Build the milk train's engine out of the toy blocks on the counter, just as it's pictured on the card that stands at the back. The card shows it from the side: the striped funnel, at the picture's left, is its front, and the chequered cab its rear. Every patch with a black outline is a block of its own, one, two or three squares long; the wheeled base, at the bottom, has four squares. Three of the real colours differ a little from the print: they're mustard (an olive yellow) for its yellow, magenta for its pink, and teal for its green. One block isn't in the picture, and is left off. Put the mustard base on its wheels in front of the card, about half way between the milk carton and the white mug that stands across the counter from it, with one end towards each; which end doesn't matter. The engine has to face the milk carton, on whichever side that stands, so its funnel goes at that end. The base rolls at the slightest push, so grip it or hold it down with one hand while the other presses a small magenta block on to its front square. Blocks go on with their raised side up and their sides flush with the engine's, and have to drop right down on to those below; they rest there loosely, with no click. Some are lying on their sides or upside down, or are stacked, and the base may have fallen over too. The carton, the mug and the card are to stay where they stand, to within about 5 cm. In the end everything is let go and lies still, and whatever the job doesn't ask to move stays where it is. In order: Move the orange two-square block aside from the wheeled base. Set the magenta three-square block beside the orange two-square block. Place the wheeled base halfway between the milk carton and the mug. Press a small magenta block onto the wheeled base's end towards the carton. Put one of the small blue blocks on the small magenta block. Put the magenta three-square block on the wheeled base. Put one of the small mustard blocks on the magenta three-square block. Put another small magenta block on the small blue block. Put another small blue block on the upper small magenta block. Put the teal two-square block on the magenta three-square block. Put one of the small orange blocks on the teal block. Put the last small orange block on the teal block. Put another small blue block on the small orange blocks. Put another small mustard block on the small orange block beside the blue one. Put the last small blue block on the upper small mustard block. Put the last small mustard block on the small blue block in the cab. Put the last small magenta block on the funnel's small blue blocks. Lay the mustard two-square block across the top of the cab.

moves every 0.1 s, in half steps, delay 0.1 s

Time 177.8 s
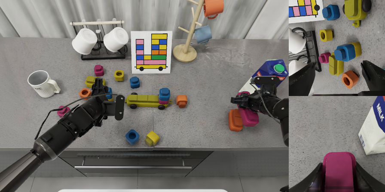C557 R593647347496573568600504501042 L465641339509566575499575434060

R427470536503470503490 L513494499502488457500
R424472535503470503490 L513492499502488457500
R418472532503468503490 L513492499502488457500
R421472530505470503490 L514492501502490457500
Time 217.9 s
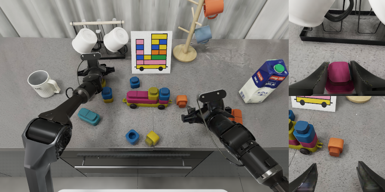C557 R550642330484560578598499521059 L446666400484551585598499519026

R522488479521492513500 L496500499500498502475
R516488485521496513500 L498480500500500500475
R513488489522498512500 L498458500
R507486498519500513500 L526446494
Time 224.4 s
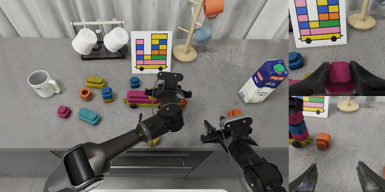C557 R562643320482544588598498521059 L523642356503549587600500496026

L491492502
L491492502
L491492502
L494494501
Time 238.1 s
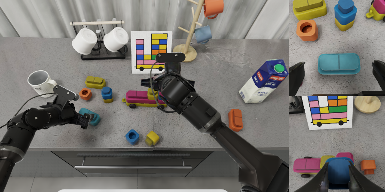C557 R519624346499570572600503499025 L443654332527577557590500457090

R504538509498502493490
R503542515498502493490
R504542517498502493490
R508540518498502491490
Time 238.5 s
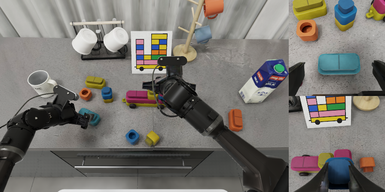C557 R519627346499570571600503499025 L443654332527577557590500457090

R508538516498502491490
R508538516498502491490
R506534516498502493490
R505530514498502493490
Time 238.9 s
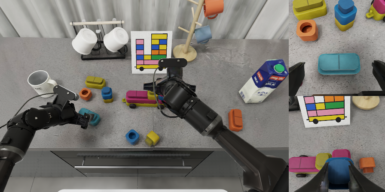C557 R520630347499570571600503498025 L443654332527577557590500457090

R503524511498502493490
R504524509498502493490
R504524509498502491490
R503524511498500491490
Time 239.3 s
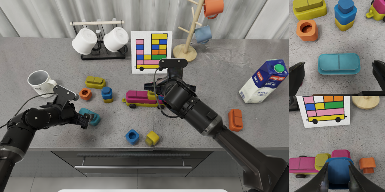C557 R521630347500570572600503498025 L443654332527577557590500457090

R502520509498500493490
R500518508497500495490
R499514504
R500508502
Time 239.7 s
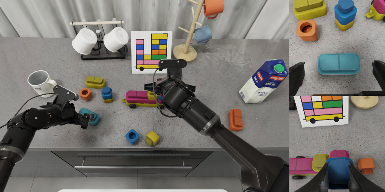C557 R521632348501570571600501497025 L443654332527577557590500457090

hold
hold
hold
R501502515
R502504527
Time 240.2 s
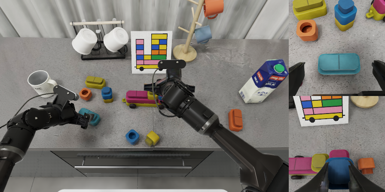C557 R521633349502571571600500497025 L443654332527577557590500457090

R500502533498500500490
R498498526
R495494519
R497494514
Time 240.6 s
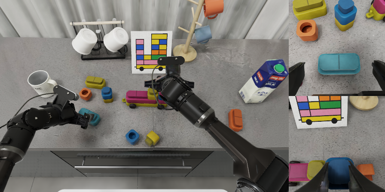C557 R522635354503571570600498497025 L443654332527577557590500457090

R497494514
R496494516
R496492509
R495496503
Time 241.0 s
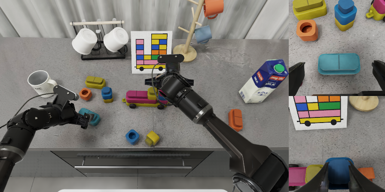C557 R522635357504572570600497497025 L443654332527577557590500457090

R497500497502498507490
R497498495502498507490
R497496495502500507490
R499486494502502507490
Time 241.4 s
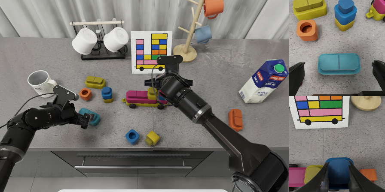C557 R522638357503572570600497499025 L443654332527577557590500457090

R501482494502502507490
R501482494503502505490
R501482494503502505490
R499486496
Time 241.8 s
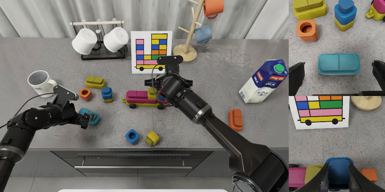C557 R522637357502571570600499498025 L443654332527577557590500457090

R499492496
R499496498
hold
hold
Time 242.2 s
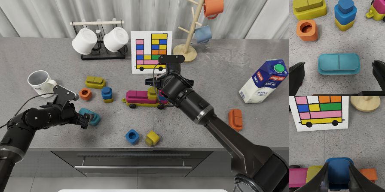C557 R522636356502571571600500498025 L443654332527577557590500457090

hold
R499498498
R499496498
hold
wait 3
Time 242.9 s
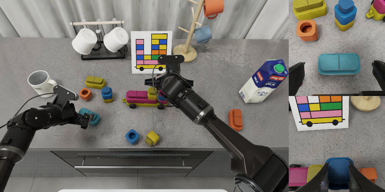C557 R522635356502571571600500497025 L443654332527577557590500457090

R497506503
R497512505
R497518505498500500490
R496522507497500497490
R496522507
R497526505
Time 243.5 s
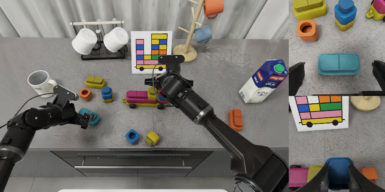C557 R521636356502571570600500497025 L443654332527577557590500457090

R500526502500500500490
R500522502
R498518501
R498508501
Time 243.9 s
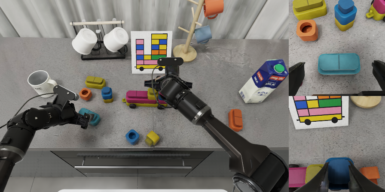C557 R521639357503571570600500496025 L443654332527577557590500457090

R500506502
R500506502
R500506502
R500504500
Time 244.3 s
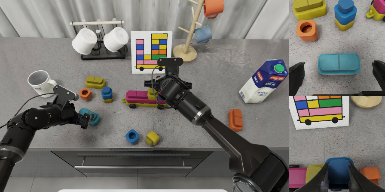C557 R521639357502571570600500496025 L443654332527577557590500457090

R500504500
R500504500
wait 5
R500502500498500500520 L501512515504498501493
R500502500498500500520 L499524529508496502493
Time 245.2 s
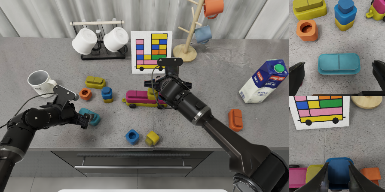C557 R521639357502571570600500497028 L443654332527577557590500457087

R500494500500500500516 L503542530506498501500
R502484500 L509554523502500500500
R500466490 L513552514498502500500
R498448481 L515546508496504499500
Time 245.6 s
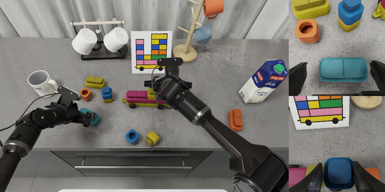C557 R521638357503571571600499497044 L443661336526577558591500458084

R511456455496498499500 L511532505
R526466434494496501500 L510524502
R523478446 L506514499
R531506448494498501500 L505510497
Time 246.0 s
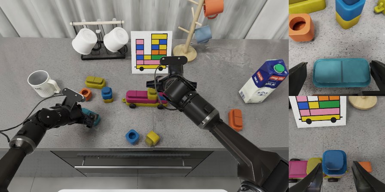C557 R524631349502572570600499498044 L445665337527577557590499457084

R536530447492496498500 L505508497
R529534456492496498500 L505508497
R529540464491496502500 L503506497
R536550470489496502500 L503506497
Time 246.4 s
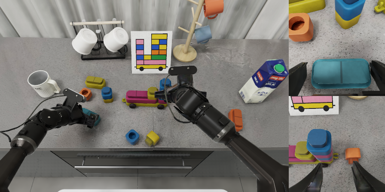C557 R531636341502575567600497499044 L445666337527577557590499457084

R527542482491498502500 L503504497
R526546488491498502500 L503504495500502500493
R527550492491496502500 L503504497500502500493
R525558506489498503500
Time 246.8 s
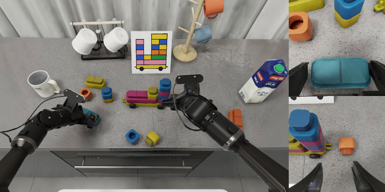C557 R537643338502577563600498501044 L445666337528577557590499457078

R520558519489498503500
R514552528491498504500 L500498500500500500460
R511554530491498502500 L500498500500500500460
R504552526491500502500 L500498500500500500460
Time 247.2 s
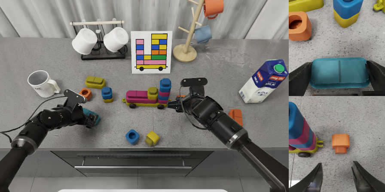C557 R541649341500579561600498501044 L445666337528577557590499457070

R499548520493500502500 L500498500500500500460
R496542517493500502500 L500478500500500500460
R496538516495500505500 L502458500
R497532514495500503500 L528446505492500500490
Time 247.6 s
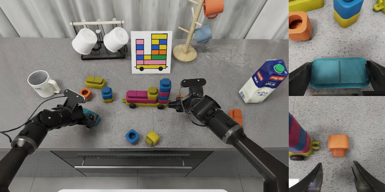C557 R542654343501580560600498502044 L445665337528578556590499457070

R495530511495500503500 L551442508485500501490
R494524509495502503500 L550456506485498501490
R496522507495502503500 L554472507485492504490
R496522507495502503500 L561478511484488506490
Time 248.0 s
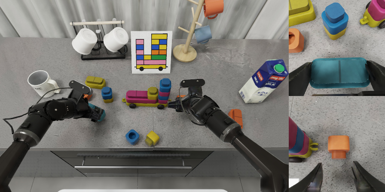C557 R542656344500581559600498502044 L454657338528582551590496457070

R497520505495502503500 L563478513486486507490
R497520505495502503500 L562470517494480509490
R499518506 L561464521499474512490
R497518505 L556460522503472513490
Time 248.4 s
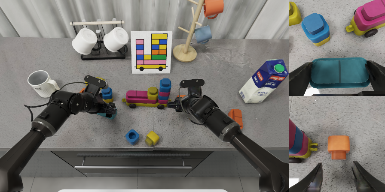C557 R542657345500581559600498502044 L467654340520586546594496465070

R497516503 L551452527512470511490
R495516503 L546442530520468511490
R497516503 L536442529524470510490
R497516503 L535442527527472507490
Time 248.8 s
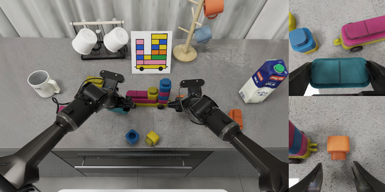C557 R542658345501581559600498502044 L479649342510585552598501480070

R496512501 L531444524526474502490
R496508499 L529446524527476500490
L515450522522482501490
L505466524518488502490
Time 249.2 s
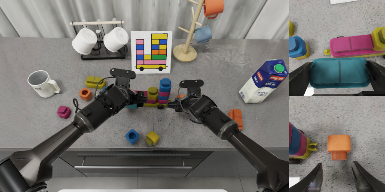C557 R542659345500582558600499501044 L487645344505581559600500492070

L496478526516492504490
L494484525514492503490
L494482525516494504490
L494476525516496504490
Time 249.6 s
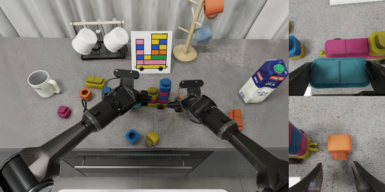C557 R542660345500582558600500501044 L489648345503581558600499496070

L496472526517498504490
L496472526516498502490
L496472526516498502490
L492468523517500504490
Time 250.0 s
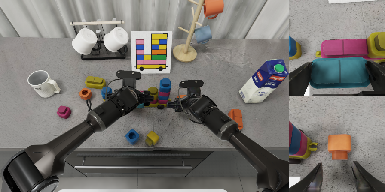C557 R542660345500582557600499501044 L491650347503581558600498498070

L489464520517500504490
L487460519517500504490
L485462519516500504490
L486462517515500506490
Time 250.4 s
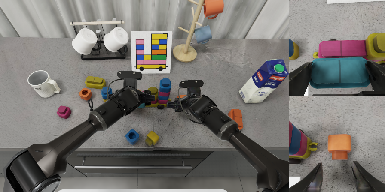C557 R542660345500582557600499501044 L491651347503581559600498498070

L483462519515500506490
L484466515515500506490
L487474511512500503490
L492478506508500502490
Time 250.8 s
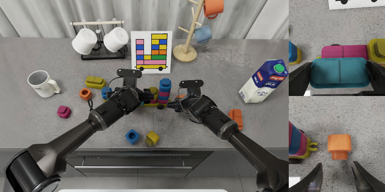C557 R542660345500582557600499501044 L490648349501578563600500498070

L496488501
L496494499
hold
hold
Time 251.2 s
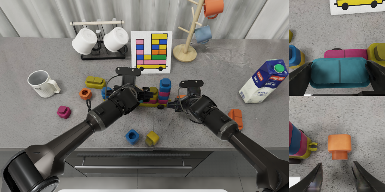C557 R542660345500582557600499501044 L490646349502577564600500497070

hold
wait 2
L503504515
L506504526498500500490
L508506533
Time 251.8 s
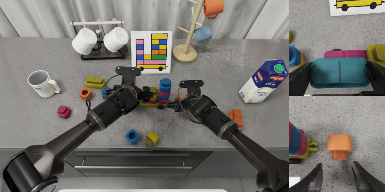C557 R542660345500582557600499501044 L491645351502576565600500497070

L506514526
L503518521494498501490
L502516519494498501490
L504514519
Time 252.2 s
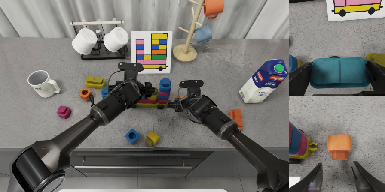C557 R542660345500582557600499501044 L492645355502576565600500497070

L504512519
L503518511
L505522505499500498490
L503520503
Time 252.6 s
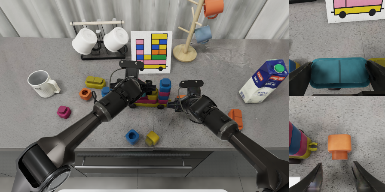C557 R542660345500582557600499501044 L492646357502576564600500497070

L503516503
L503508503
L503506503
L501506502
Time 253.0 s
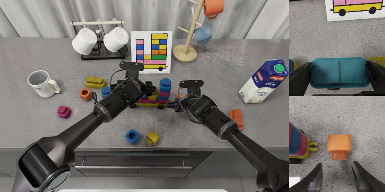C557 R542660345500582557600499501044 L492648356502577564600499497070

L501506502
L501506502
L500506502
L500504502
L500504502
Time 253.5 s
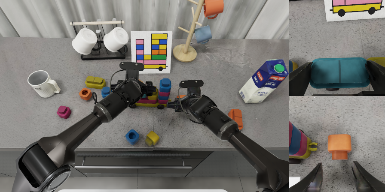C557 R542660345500582557600499501044 L493648357503576564600499497070

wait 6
L500500502
L499500504
hold
hold
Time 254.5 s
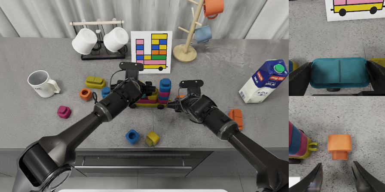C557 R542660345500582557600499501044 L492649357502577564600499498070

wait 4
L504504501
L506510501498500501490
L506516499
L506520499495500503490
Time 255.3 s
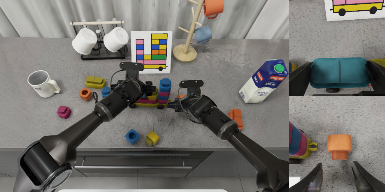C557 R542660345500582557600499501044 L493650358502577564600499497070

L503514497
L500512498
L497512497502500500490
L497510497
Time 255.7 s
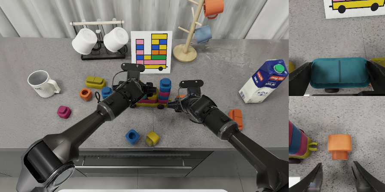C557 R542660345500582557600499501044 L493652358502578563600499497070

L497508495
L495504495
L493504494
L493504494
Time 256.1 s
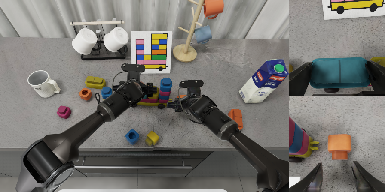C557 R542660345500582557600499501044 L494652358503577564600499497070

L493504494
L493504494
L495504495
L497504495
L499504498
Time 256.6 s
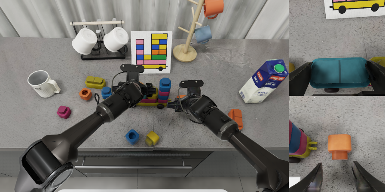C557 R542660345500582557600499501044 L493652358502577564600499498070

hold
hold
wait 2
R495512511503498503493 L500502498498500500514
R490526522505496505493 L500502498498500500512
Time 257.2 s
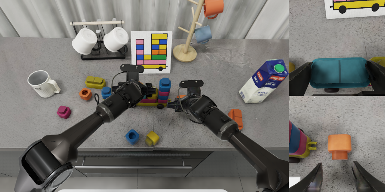C557 R542660346499582558600500501041 L493652358502577564600499498071

R494544525503496503500 L500494498498500500509
R501554523500498498500 L500484498
R506550516499500496500 L500462490
R509542513497502495500 L502440482
